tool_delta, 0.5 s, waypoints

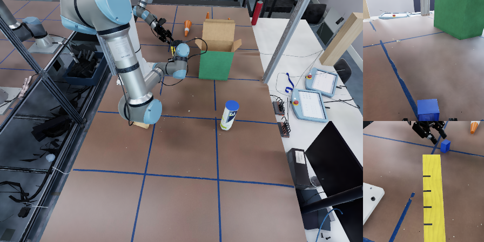R -42 863 1130, -17 76 63, 96 0 26, 23. L -96 956 1539, 72 54 -44, -52 0 -85, 55. Camera 995, 0 82 57, 100 0 0

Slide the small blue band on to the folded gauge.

R500500500500500500477 L501501534506500496501
